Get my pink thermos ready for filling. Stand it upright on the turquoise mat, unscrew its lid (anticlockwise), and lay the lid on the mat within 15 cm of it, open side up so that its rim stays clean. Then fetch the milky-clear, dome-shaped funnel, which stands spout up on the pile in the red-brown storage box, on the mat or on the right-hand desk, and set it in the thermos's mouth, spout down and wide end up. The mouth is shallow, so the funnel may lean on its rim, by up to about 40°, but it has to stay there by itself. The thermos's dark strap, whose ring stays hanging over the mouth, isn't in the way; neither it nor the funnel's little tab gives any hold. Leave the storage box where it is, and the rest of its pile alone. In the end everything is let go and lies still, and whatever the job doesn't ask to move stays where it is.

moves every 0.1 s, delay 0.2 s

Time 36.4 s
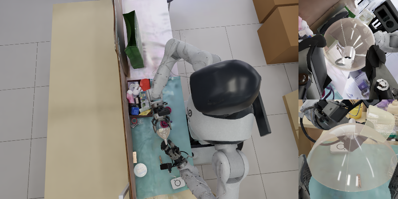C575 R526797279523498403403495477091e544766406 L527797268440468573562423517039e590756177

R499501507505499502490 L506502487500500500540
R499501513509498503490 L513504473500500500540
R497498515509498503490 L513508468499500499540
R498497514512498504490 L508506479498500499538
R499498514516497506490 L504503489498499500526
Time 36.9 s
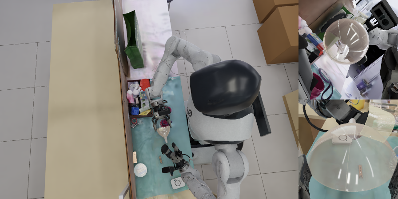C575 R526798283525507403403495475091e545763409 L531797261440467573562423516078e592754175

R500496513517496507490 L503501492499499500512
R499495513517496507490 L502502493
R499496513517497507490 L502502492498500500500e496494497
R499496513517497507490 L502502492e496493497
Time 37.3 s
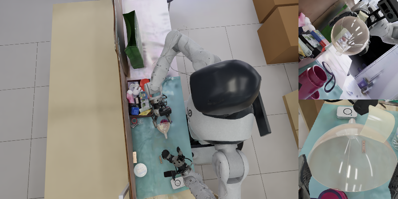C575 R526799289527531409405495470091e544756414 L533799257440468573562423517109e593752174

R501497512517496507490 L501501492
R501499512517496507490 L502501493498500500500
R501501511517496507490 L502501492
R501502510517496506490 L502501493
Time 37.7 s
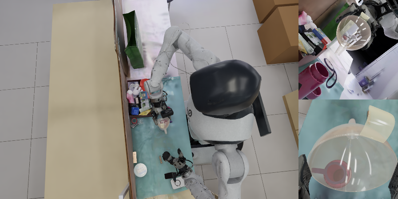C575 R526799294527556422407495464091e541750415 L534799255440470574561423519110e592750173

R501502510517496506490 L502501493499499500500
R500503510517496507490 L503502492
R500501505510497504490 L502501495
R501500504508497503490 L501501496498500500500
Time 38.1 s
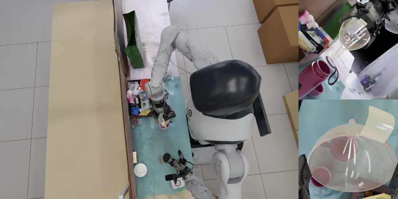C575 R527801300524577441409497459091e535746412 L535800252440471574561424520110e593749173

R500503507511497504490 L501501495
R501502505510497504490 L502501495
R500500502506498503490 L501500497
R500500502505499502490 L501501496
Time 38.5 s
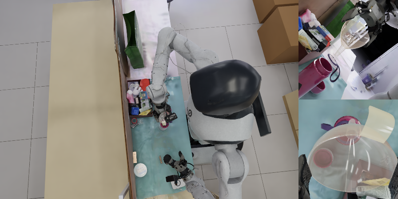C575 R527803303522586454411499455091e530745409 L536800251440472575561424521110e593748172

R501501504506499502490e493501492 L501501496
R501501504507498503490 L501501495
R501501504508498503490 L501501495499500500500
R501501503506498502490 L501501496
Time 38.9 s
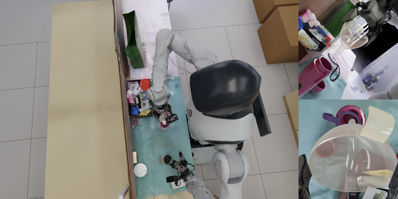C575 R527804305519591463411500454091e527744406 L536800250440472575562424521110e593748172

R500500501503499501490 L500501497
Re496494498 L500500498
hold
hold
